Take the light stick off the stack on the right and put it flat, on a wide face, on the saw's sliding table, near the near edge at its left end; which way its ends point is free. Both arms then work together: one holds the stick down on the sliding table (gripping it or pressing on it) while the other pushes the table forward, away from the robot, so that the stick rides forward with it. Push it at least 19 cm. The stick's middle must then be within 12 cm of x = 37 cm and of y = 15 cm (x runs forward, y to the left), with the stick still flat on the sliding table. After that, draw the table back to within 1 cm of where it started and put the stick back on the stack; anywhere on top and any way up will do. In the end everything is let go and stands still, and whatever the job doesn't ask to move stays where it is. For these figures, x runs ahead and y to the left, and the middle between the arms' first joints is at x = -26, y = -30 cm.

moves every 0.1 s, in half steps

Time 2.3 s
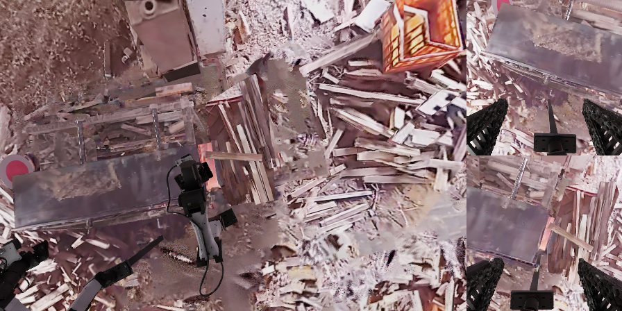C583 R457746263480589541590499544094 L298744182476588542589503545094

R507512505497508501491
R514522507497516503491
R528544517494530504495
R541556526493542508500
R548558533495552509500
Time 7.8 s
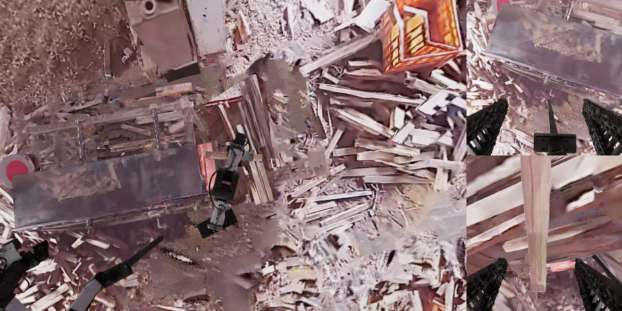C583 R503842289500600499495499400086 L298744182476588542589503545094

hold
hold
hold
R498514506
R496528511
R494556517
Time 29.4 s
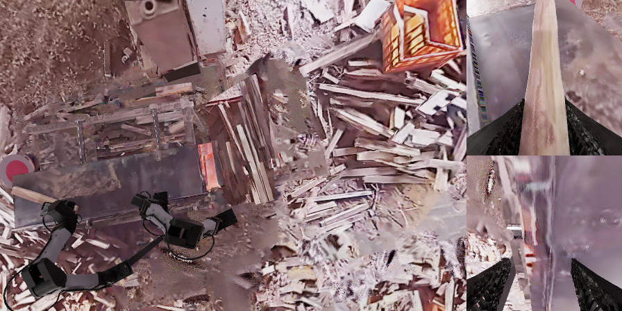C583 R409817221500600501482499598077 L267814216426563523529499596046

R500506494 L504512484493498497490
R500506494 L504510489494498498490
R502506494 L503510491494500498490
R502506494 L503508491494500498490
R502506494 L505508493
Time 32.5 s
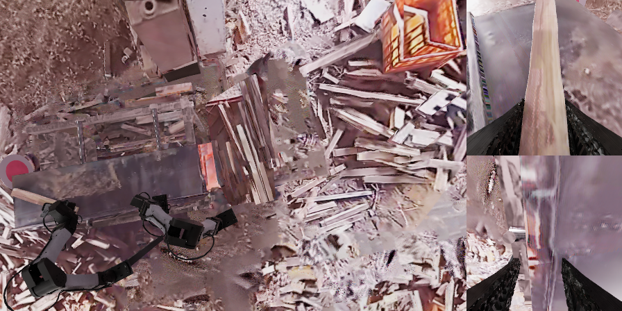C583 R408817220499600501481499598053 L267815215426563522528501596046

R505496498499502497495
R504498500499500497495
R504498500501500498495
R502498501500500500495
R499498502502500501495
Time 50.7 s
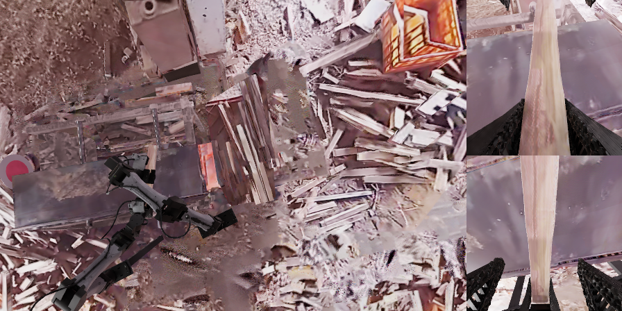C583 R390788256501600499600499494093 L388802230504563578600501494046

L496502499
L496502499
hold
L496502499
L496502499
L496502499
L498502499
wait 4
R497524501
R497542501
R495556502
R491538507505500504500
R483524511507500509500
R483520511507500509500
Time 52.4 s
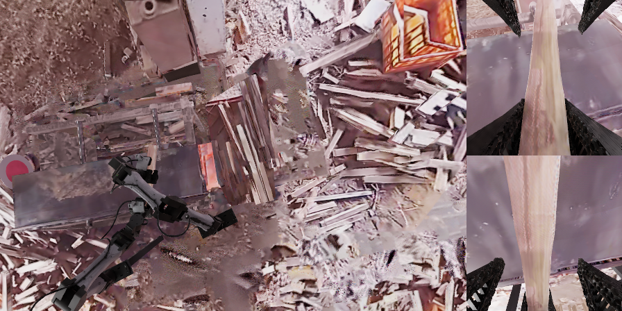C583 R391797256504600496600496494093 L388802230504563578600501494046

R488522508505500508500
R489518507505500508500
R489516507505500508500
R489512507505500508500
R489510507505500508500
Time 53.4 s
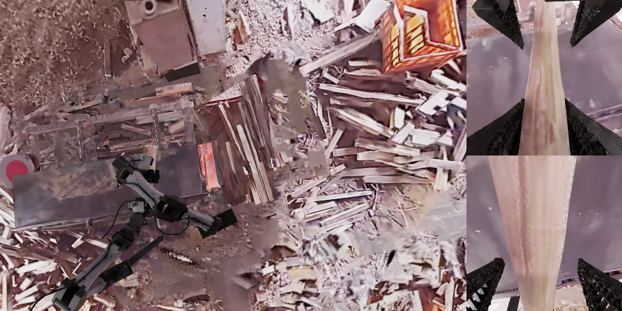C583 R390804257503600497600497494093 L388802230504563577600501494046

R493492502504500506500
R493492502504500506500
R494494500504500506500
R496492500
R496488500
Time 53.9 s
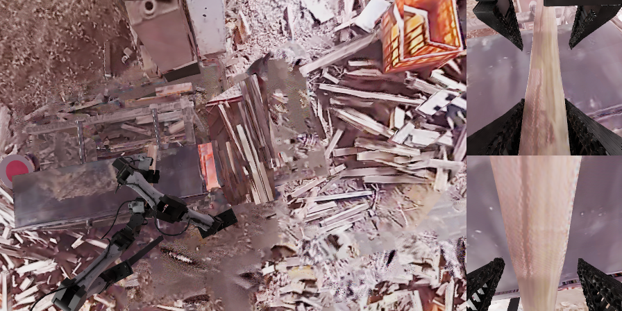C583 R390804256502600498600498494093 L388802230504563577600501494046

R497488503
R499494502
hold
hold
hold
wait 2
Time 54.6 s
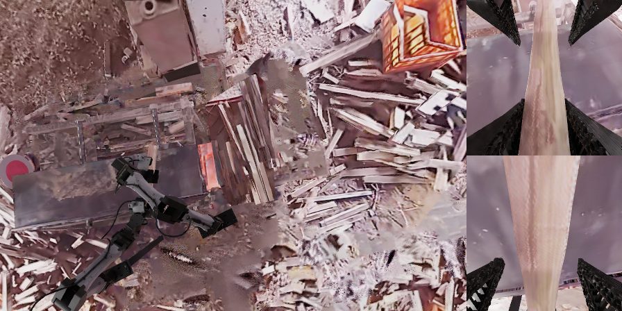C583 R389803257500600499600500494093 L388802230504563577600501494046

R503502499499500497460
R503502499498500499460
R503502499498500499460
R503502499498500499460
R500502500500500500460
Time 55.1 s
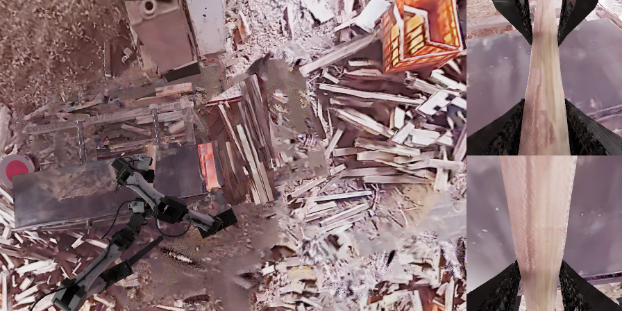C583 R389803257500600499600500494046 L388802230504563577600501494046

R500502500500500500460
R500502500500500500460
hold
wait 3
L500490489500500500540
L499480478500500500540
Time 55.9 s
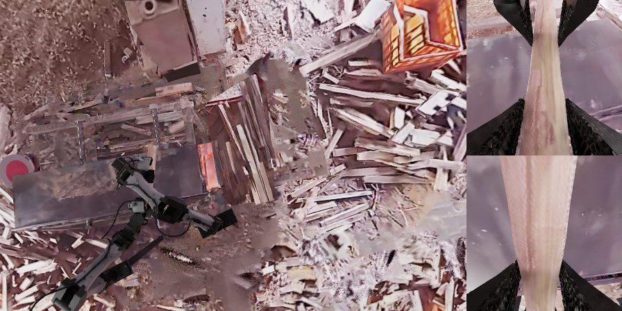C583 R389803257501600499600499494046 L388801230503563578600501495067

L497460456500500500536
R497494503 L495448432496502500505
R497492503 L492458424491502501500
R508492507 L482478412485500507500
R519492513 L474498403479500511500
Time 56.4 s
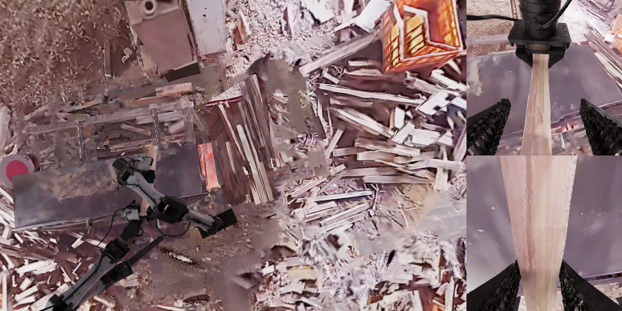C583 R390804256501600499600499494046 L390784225507554584600496494088

R521492512 L473512407475500514500
R545486523501504503490 L470510408475500514500
R564474535503510503490 L469514412475500514500
R578468544504512506490 L470510410477500515500
R557468536504508506490 L472514426480500514500
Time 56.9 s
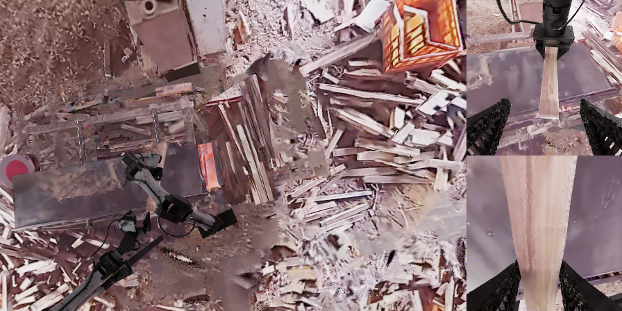C583 R401804261503600497599497486046 L390776214507556582600496494088

R556472534504512506490 L472514436481500512500
R559478531505518504490 L473518445482500513500
R574482532503524503490 L476512444482500513500
R580478536503530503490 L480514452485500512500
R582476543505536504490 L478518462485500512500
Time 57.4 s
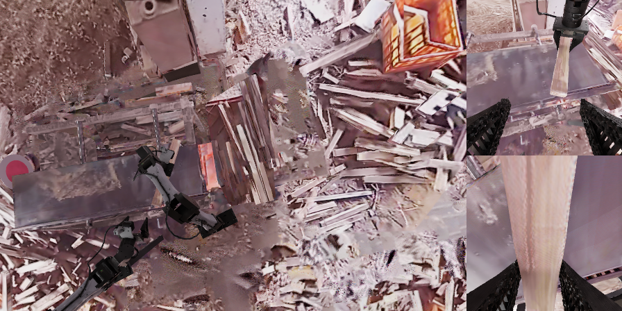C583 R415803267502600497596497472046 L389773209507557582600497494088

R579476540505536504490 L478530468485500512500
R579478534505534504490 L480532469485502512500
R580480532503534503490 L481530471485502512500
R582482531503534503490 L481530471485502512500
R582482531503536503490 L483528472486502510500
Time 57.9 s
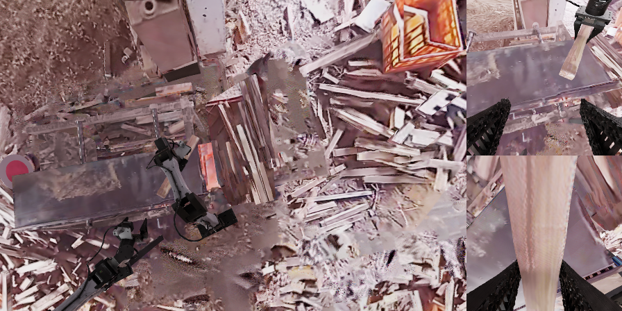C583 R431801275501600498586498450046 L388773207505559581600498495088

R584484527504536501490 L487526478488502508500
R582484526504536501490 L492524482489502507500
R582484526504534501490 L494522487492502505500
R585484525504534501490 L496518492495502502500
R585486523504534501490 L500514496
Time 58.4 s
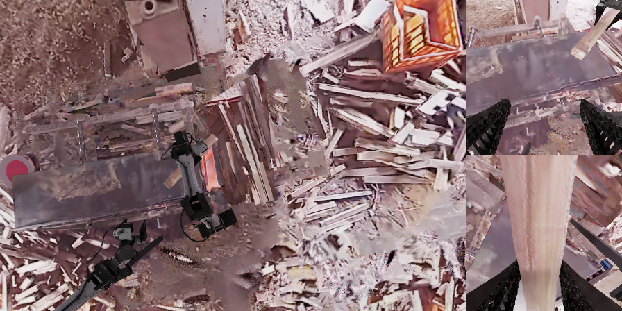C583 R449800281501600498572498430046 L386776205503562578600501495088

R586486521504536501490 L501510496
R586486521504536501490
R584486521504534501490
R585486519504534501490
R584486521504534501490 L501496503
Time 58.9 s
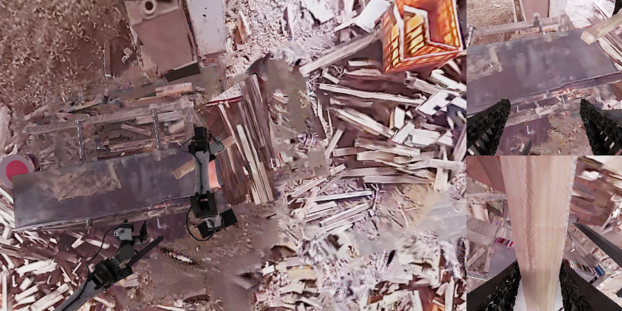C583 R467800285500600498553498415046 L386777204504563577600501494088

R584484521504534501490 L501496503
R583484523504534501490 L501496503
R585486525502536501490 L501498503
R583490523500536500490 L501498503
R585500519497536501490 L501498503
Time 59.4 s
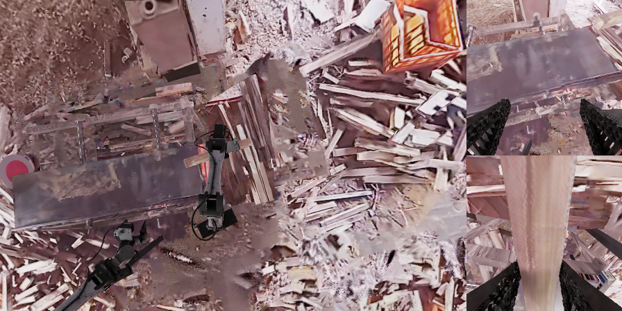C583 R485797291500600503531503405046 L386777204504563577600501494088

R586508511491534501490 L503496503
R585512508490534503490 L503496503
R585512508490536503490 L501498503
R585512506490536503490
R583512505490536503490
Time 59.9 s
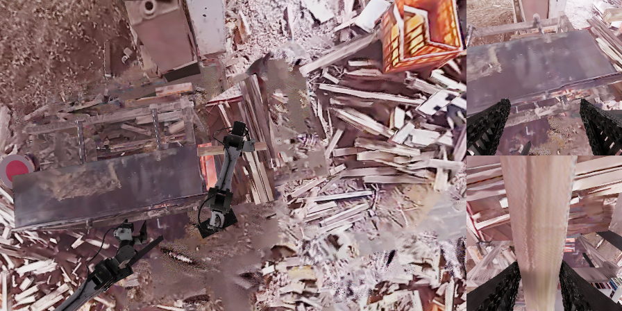C583 R503797295501600504507504400046 L386777205504563578600501494088

R570536502490528503490
R558560498490520503490
R548578498490512505490
R526594503493506502490
R507606503495504502490
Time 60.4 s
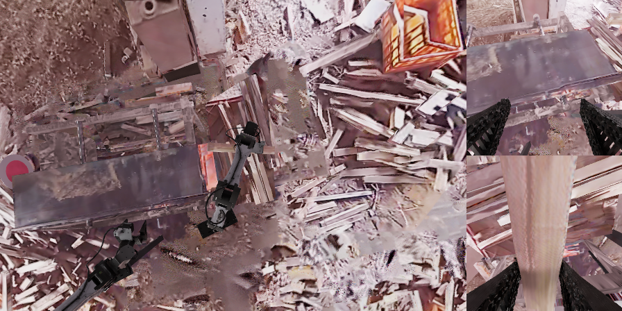C583 R513807295500600500496500400046 L386776205504563578600501494088

R490612498
R492590504
R490588509
R485590512
R478604509
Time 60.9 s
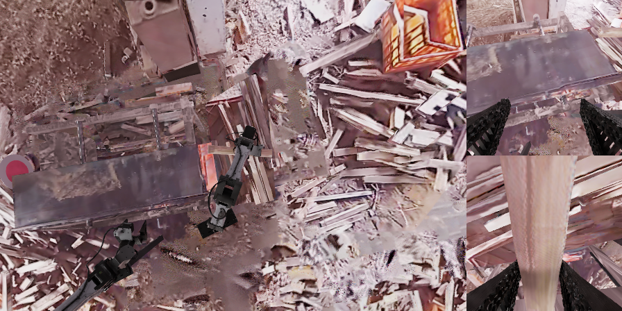C583 R512822293500600499494499400046 L386776205504563578600501494088

R480592503
R480592503
R481592506
R479602505
R480590501
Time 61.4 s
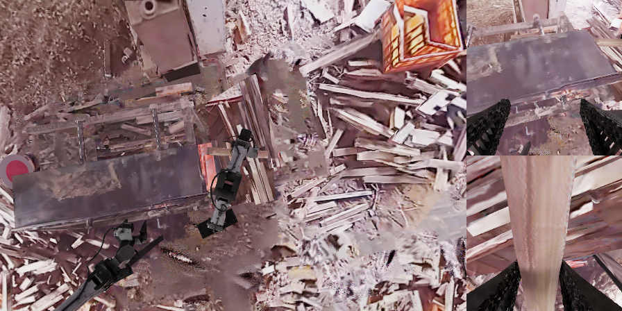C583 R508837293500600499495499400046 L386776205504563578600501494088

R477592498
R478590501
R477594500
R476592495
R479580492
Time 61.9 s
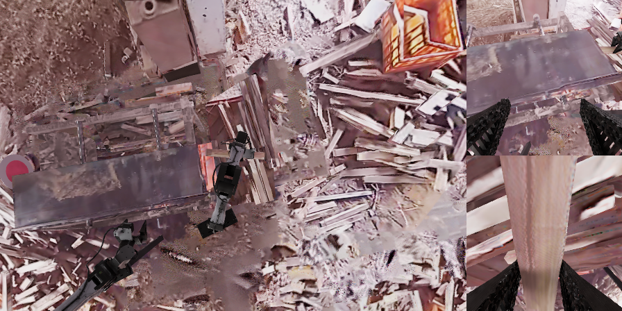C583 R505851293500600499495499400046 L386776205504563578600501494088

R483566494
R484556496
R483550494
R483548489
R484542486
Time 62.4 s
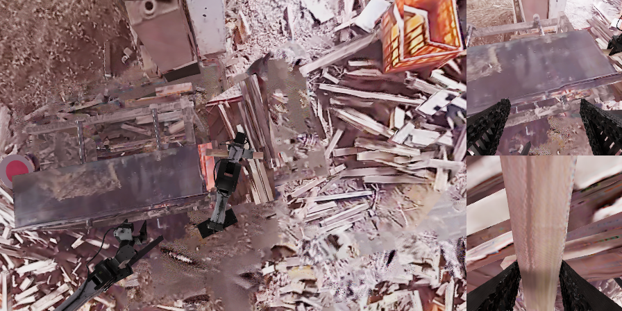C583 R504857294501600501494501400046 L386776205504563578600501494088

R487538484494500504490
R489538483494500504490
R489538483494500504490
R489538483494498504490
R489538483494500504490
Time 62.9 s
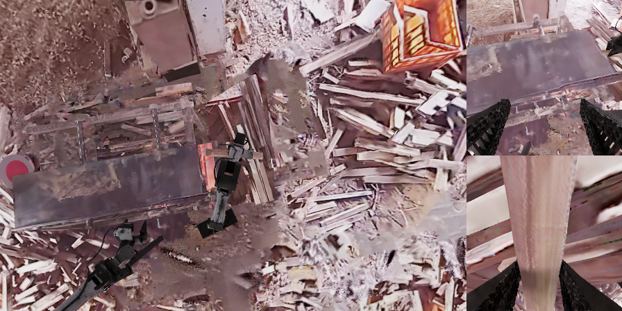C583 R504859294501600501494502400046 L386776205504563578600501494088

R489538483494500504490
R489536483494498504490
R488532485494498504490
R488528485494498504490
R488526485494500504490
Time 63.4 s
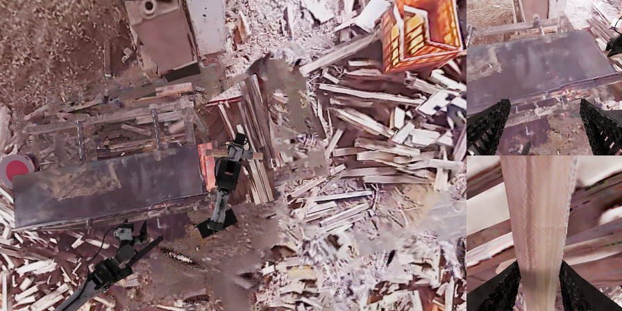C583 R504860294501600501494501400046 L386776205504563578600501494088

R488526485494500504490
R488526485494498504490
R490522486
R490514492
R494506493
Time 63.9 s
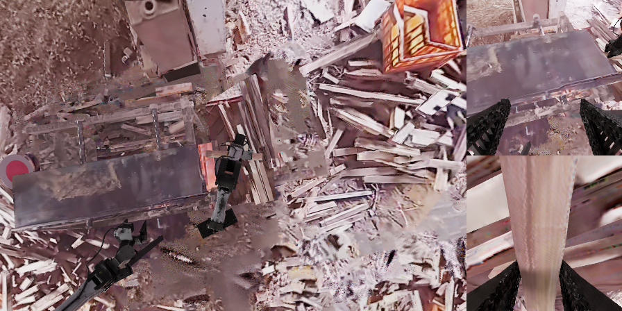C583 R504863293501600500494500400046 L386776205504563578600501494088

R494506493
R494506493
R494504493
R496504494
R496504494
R496504494
R495504496
R496504494
R495504496
R495504496
R495504496
R495504496
R495504496
R495504496
R495504496
R495484496499500502534
R495464496499500502534
R498434495499500502529
R508404496
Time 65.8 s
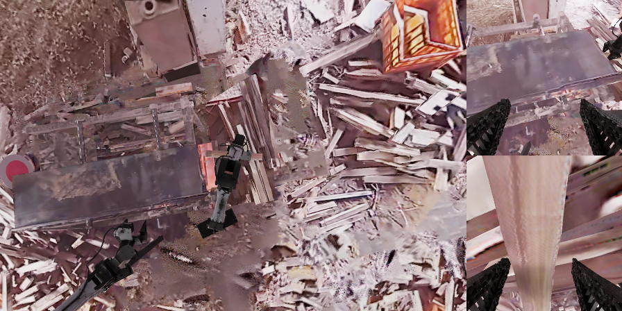C583 R501863291495600497495497400078 L386776205504563578600501494088

R516374504502500490500
R522350517507500488500
R523356517507500486500
R522376510505500487500
R522408508502500488500
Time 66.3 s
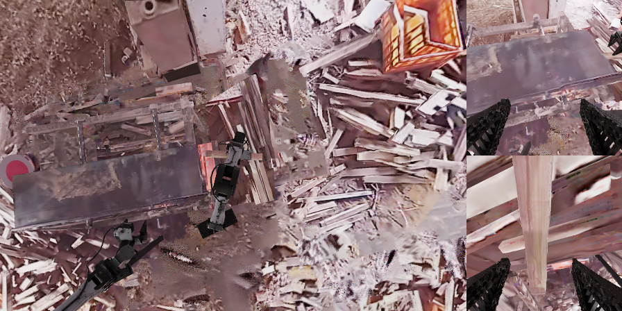C583 R500847291494600496495496400078 L386776205504563578600501494088

R524428511505500487500
R524438515507500486500
R525440520509500486500
R526440522510500485500
R526440522512500485500
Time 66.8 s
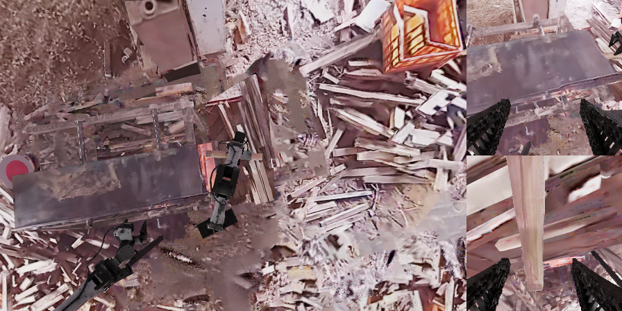C583 R500845290494600494495494400078 L386776205504563578600501494088

R525444524511500487500
R524456522509500486500
R519476511504500489500
R513494500500500494500
R507504494
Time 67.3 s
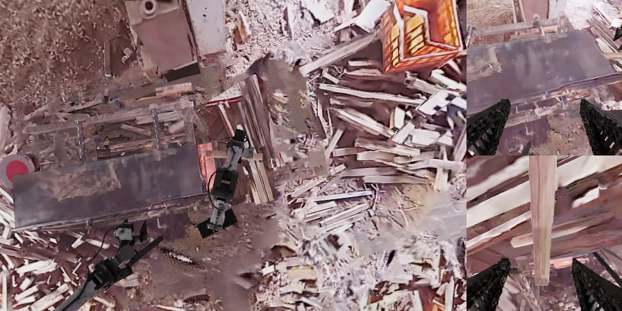C583 R502838293499600500495499400078 L386776205504563578600501494088

R503504497
R501504498
R499504497
R499504497
R499504497
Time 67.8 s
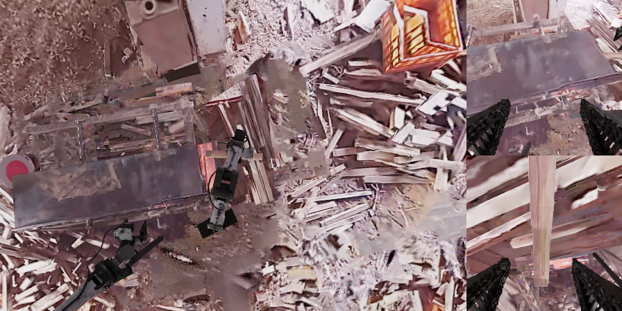C583 R503838293499600499495499400078 L386776205504563578600501494088

R499504497
R498504499
R498504499
R498504499
R499504497
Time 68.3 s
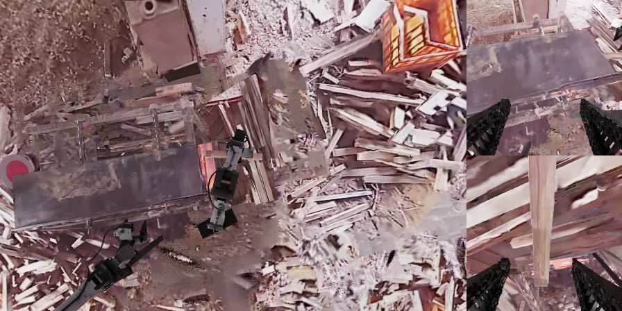C583 R503838293499600499495499400078 L386776205504563578600501494088

R499504497
R498504499
R498504499
R498504499
R498504499
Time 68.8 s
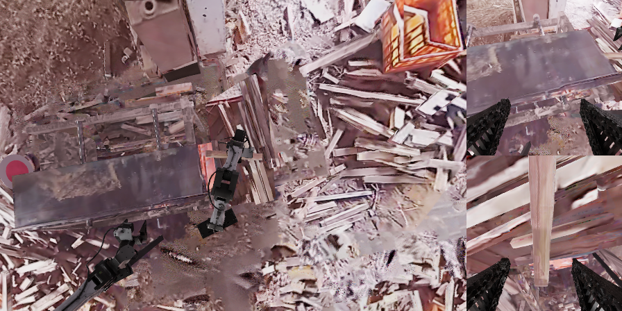C583 R503838293499600499495499400078 L386776205504563578600501494088

R498504499
done
